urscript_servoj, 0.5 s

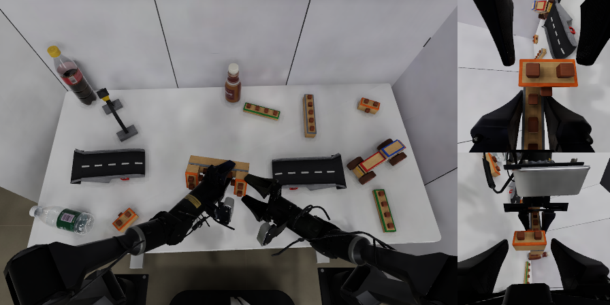R joints 44 76 -16 -9 -48 -71, 229 -42 151, 60 78 -15, 32 -6 95, 80. L joints -53 84 -34 -25 -33 100, 282 4 152, 73 -64 -26, -30 5 -95, 31. Camera 2 13 852, 43 -1 -90, -2 -100 0
servoj([0.7642, 1.3275, -0.2843, -0.1640, -0.8323, -1.2339]) # right
rq_move(50) # right
servoj([-0.9305, 1.4609, -0.5946, -0.4369, -0.5839, 1.7476]) # left
rq_move(175) # left

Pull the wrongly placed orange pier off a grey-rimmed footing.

servoj([0.7803, 1.3880, -0.3271, -0.1410, -0.8472, -1.2509]) # right
rq_move(48) # right
rq_move(204) # left
